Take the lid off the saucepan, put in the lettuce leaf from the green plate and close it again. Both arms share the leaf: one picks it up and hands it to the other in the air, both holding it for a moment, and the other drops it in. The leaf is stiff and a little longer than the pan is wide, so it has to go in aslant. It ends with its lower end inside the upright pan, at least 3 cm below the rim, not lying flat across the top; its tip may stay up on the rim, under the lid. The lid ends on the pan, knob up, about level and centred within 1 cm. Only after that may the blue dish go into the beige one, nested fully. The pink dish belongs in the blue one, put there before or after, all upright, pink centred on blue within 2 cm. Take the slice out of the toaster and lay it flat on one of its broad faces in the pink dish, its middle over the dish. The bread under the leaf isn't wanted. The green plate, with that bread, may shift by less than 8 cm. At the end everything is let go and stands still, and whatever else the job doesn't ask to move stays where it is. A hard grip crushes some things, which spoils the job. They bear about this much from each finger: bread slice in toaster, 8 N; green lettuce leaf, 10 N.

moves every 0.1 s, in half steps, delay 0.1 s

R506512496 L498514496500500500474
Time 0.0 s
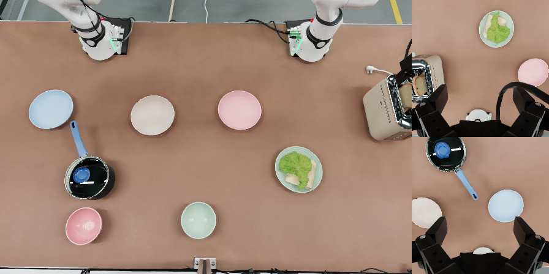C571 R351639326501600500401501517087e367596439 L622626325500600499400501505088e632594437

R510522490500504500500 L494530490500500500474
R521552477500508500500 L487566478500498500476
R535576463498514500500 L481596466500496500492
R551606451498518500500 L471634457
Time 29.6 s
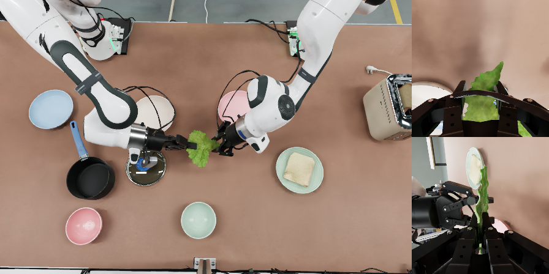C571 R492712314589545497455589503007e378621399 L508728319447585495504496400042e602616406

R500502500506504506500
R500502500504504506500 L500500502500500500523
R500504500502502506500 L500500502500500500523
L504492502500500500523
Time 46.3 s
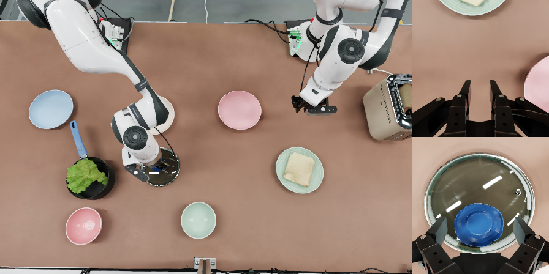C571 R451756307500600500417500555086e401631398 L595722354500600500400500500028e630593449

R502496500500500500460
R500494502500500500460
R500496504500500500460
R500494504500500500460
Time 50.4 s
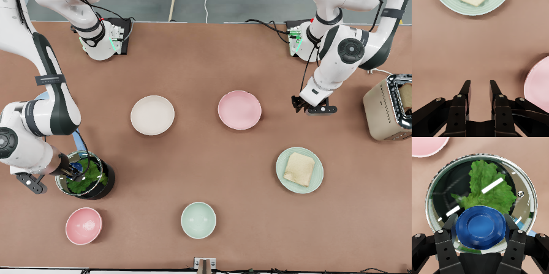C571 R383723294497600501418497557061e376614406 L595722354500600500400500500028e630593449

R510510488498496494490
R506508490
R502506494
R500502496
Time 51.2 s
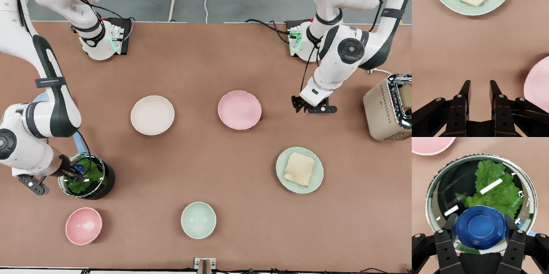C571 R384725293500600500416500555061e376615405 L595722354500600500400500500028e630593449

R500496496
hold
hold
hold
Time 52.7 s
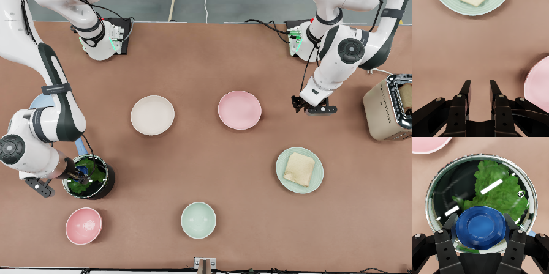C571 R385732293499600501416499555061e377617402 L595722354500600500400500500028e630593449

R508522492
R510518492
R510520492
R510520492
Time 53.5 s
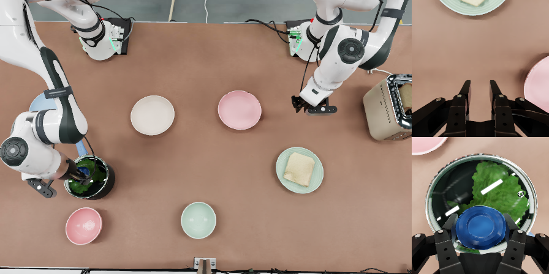C571 R384735293499600501416498555061e377619401 L595722354500600500400500500028e630593449

R512514494
R512512494
R512512496
R512510498498500498526
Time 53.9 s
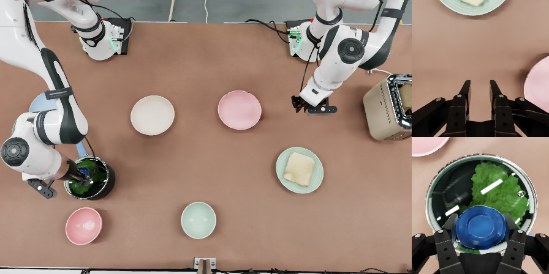C571 R384735292499600501416499555061e377619401 L595722354500600500400500500028e630593449

R510508500500500498526
R508506502500500498526
R504504504502500500519
R494498508502502500506
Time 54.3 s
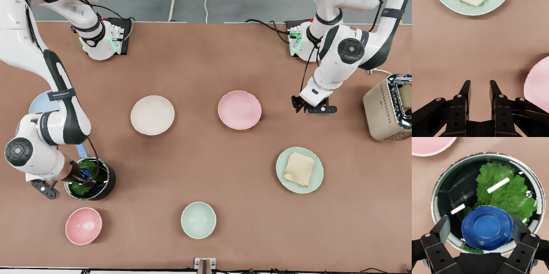C571 R387737291500600499416501554084e377620400 L595722354500600500400500500028e630593449

R488492508
R486490506
R488490506
R490490506
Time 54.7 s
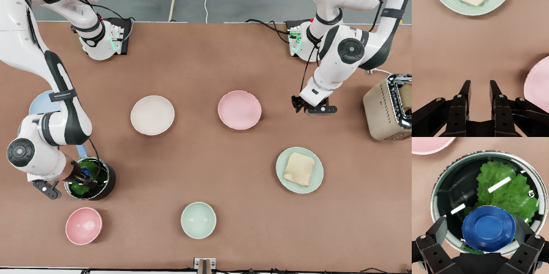C571 R387738291500600499416501554087e377620400 L595722354500600500400500500028e630593449

R494490508
R498492508
R500494510
R500498510
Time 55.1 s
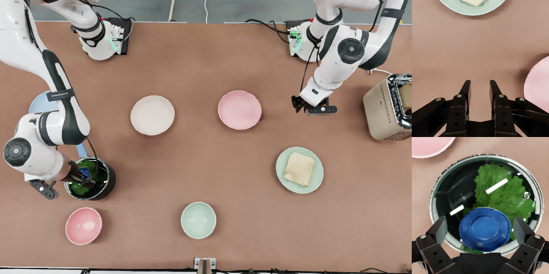C571 R385736291500600499417501555087e377620400 L595722354500600500400500500028e630593449

R500502508
R500504506
R500504506
R500502504
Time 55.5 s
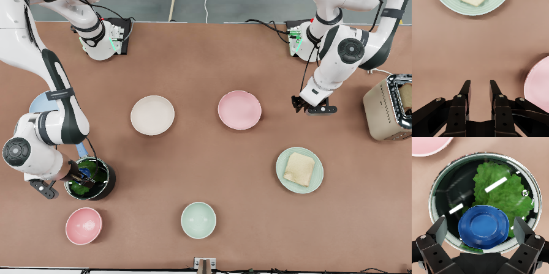C571 R385736291500600500417500555087e377619400 L595722354500600500400500500028e630593449

hold
hold
hold
hold
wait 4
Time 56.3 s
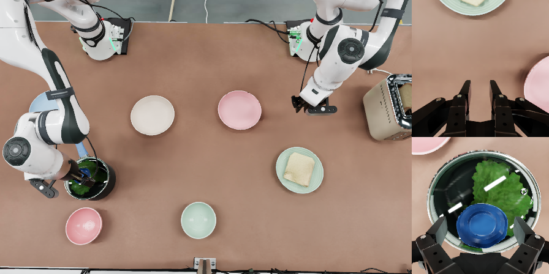C571 R385736292500600500417500555087e377619401 L595722354500600500400500500028e630593449

R502496498
R502490498
R502470498
R502452498
R488436510504504502500
R477424521506512502500
R445434541512526506460
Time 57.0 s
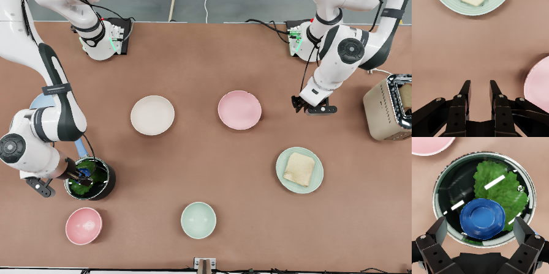C571 R385730292501600500417501556087e376617403 L595722354500600500400500500028e630593449

R415448556516538508460
R384474579522552509460
R364496595526562511460
R357512606526568511476
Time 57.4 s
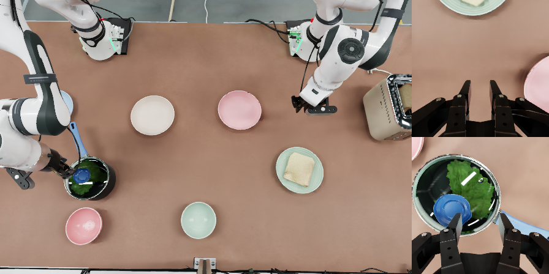C571 R374722300498600508430493571049e374612407 L595722354500600500400500500028e630593449

R355518610526570511482
R361526609526570509495
R365532607526570509500
R371542603526570509500
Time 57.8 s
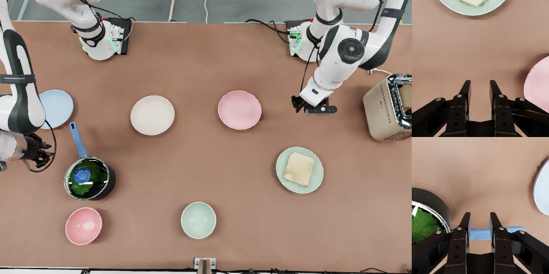C571 R351725316498597523461478589027e370610410 L595722354500600500400500500028e630593449

R374550599526570509500
R378558595524568507500
R380566589524566507500
R398574577522558507500
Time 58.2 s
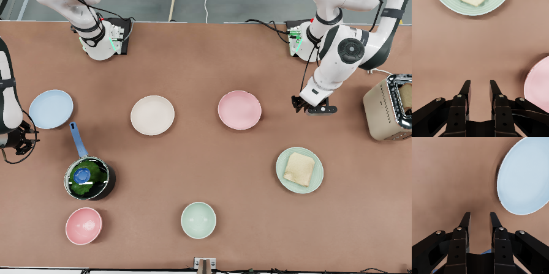C571 R331732333503594535495466594027e364611409 L595722354500600500400500500028e630593449

R414576568520548506500
R445570547514534504500
R469562531510522504500
R488544512504512502500
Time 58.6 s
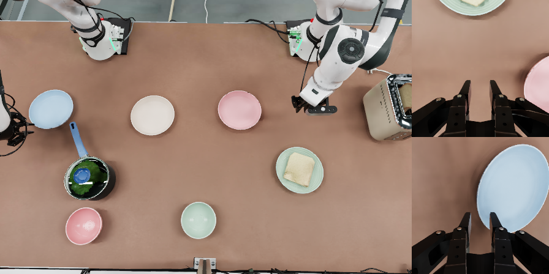C571 R318742345510590542518457588027e360614406 L595722354500600500400500500028e630593449

R496532500500506502500
R498520492
R496512488
R496510488
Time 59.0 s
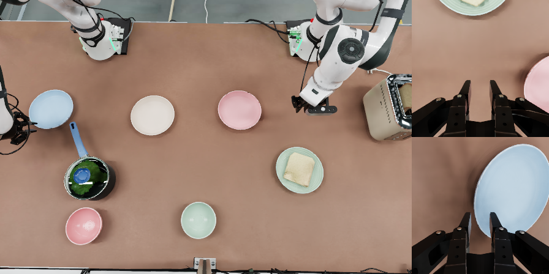C571 R318746348511590543521455587027e359616405 L595722354500600500400500500028e630593449

R496508488
R496508488
R496508488
R496508490
R496508492
R496506494
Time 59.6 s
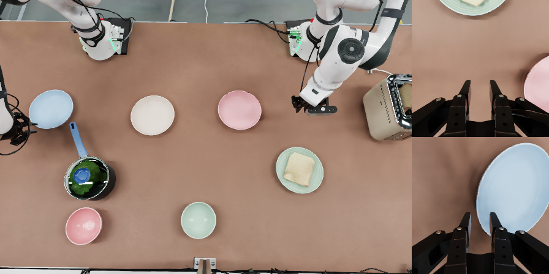C571 R318746347511590542522456587027e359616404 L595722354500600500400500500028e630593449

R496504494
R496502494
R496498494
R496498494
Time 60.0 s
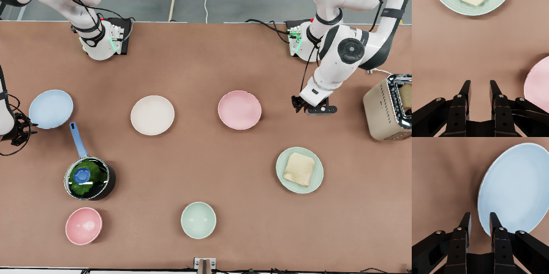C571 R318747347511590542522456587027e359617404 L595722354500600500400500500028e630593449

R498498496
hold
hold
hold
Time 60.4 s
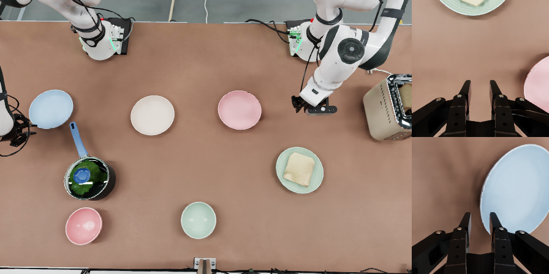C571 R317747346511590542522457588027e359617403 L595722354500600500400500500028e630593449

R502498504
R502498504
R502496502
R502498502
R500498502
hold
R500506504
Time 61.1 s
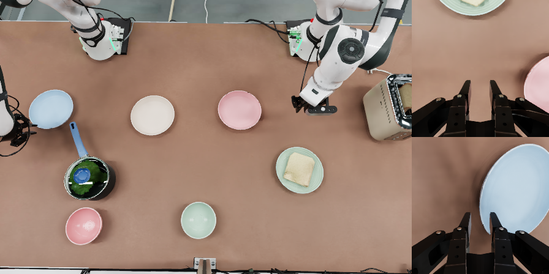C571 R317747346511590542522456587027e359617403 L595722354500600500400500500028e630593449

R500514508
R502532514
R503550522
R503562526
R503568530
R503556526
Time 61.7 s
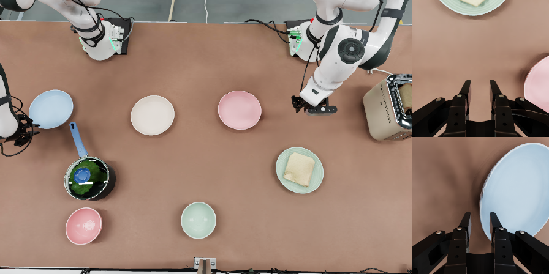C571 R317752348511589544523455586027e359619401 L595722354500600500400500500028e630593449

R505542522
R504524514
R506514508496496498500
R506508506494496498500
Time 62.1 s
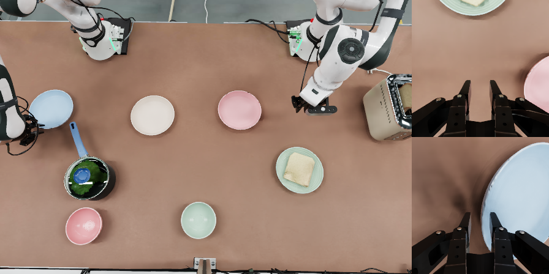C571 R317758351511589544523454586027e359621400 L595722354500600500400500500028e630593449

R506506506494496498500
R506506506494496498500
R506506506494496498500
R508504506496496498500
R508500506
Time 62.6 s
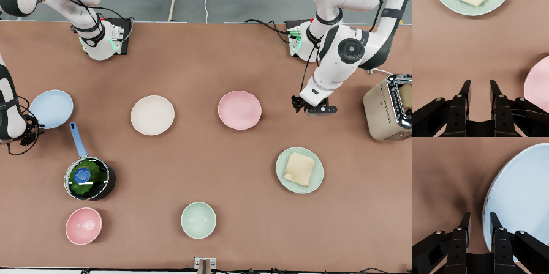C571 R317759351510589544523455586027e359621400 L595722354500600500400500500028e630593449

R506494504498498498472
R504490502498500498472
R502490500498500498473
R500494500498500500490
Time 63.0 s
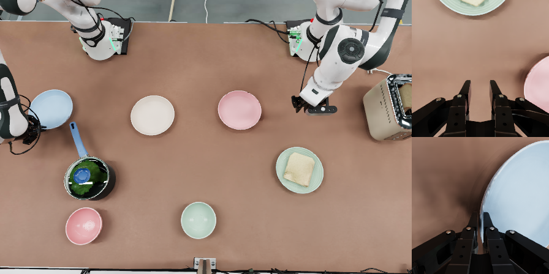C571 R318759352510590543522456587008e359620400 L595722354500600500400500500028e630593449

R498498500500500500494
R498502500502500500494
R498502500502500500494
hold
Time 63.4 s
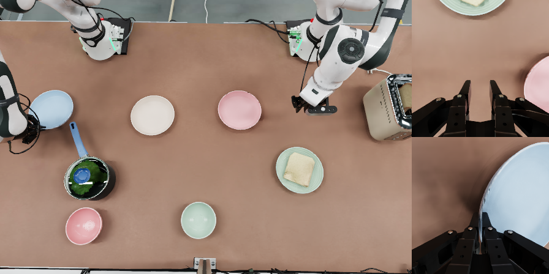C571 R318759352510590542522457588006e359619401 L595722354500600500400500500028e630593449

R496502500
R496502500
R496502500
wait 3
R498494500
R498488500
R498464498
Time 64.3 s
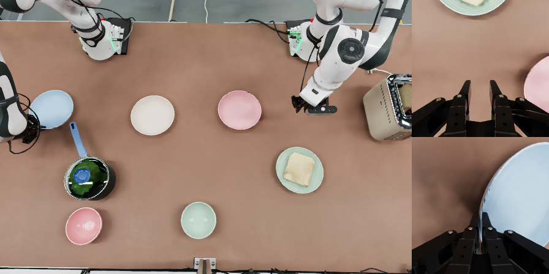C571 R318759352511590542522456587006e359619401 L595722354500600500400500500028e630593449

R496442498
R506416496
R512396498
R540398499
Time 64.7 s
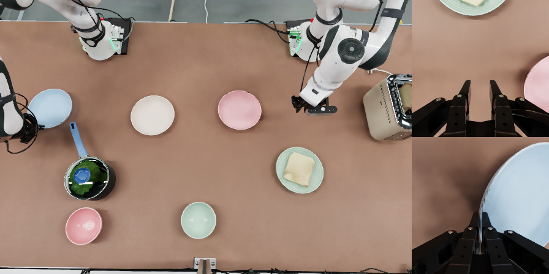C571 R319753351512590543521456587006e359617403 L595722354500600500400500500028e630593449

R566410500
R604440501500498508494
R634468505502498508494
R652486510502498508494
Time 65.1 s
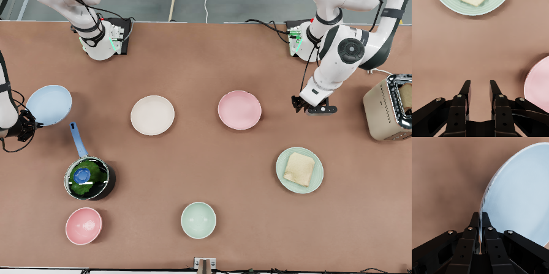C571 R329742348513590542519456588006e362612409 L595722354500600500400500500028e630593449

R660494510502498508494
R658494508500500506494
R658494502498502506494
R660492494496502504494
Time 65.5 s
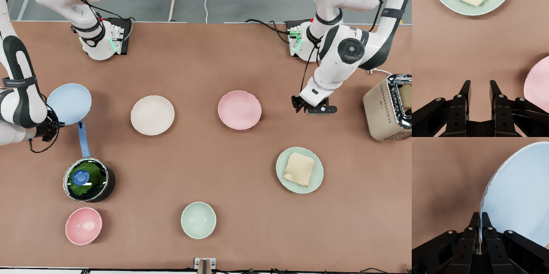C571 R352741349510589545516454587006e369609412 L595722354500600500400500500028e630593449

R664494490494504504494
R666496488494506502494
R664496488494506502494
R662498488494506502494
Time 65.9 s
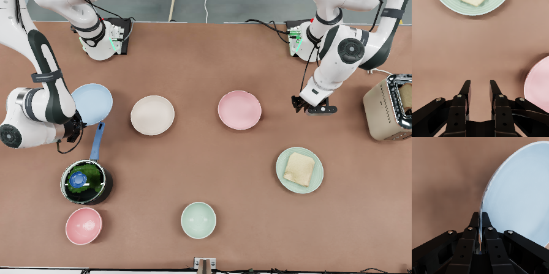C571 R376741348508589546515454587006e376608413 L595722354500600500400500500028e630593449

R660496486494504502494
R662496482494504502494
R664496478496504502494
R663500474496504502494
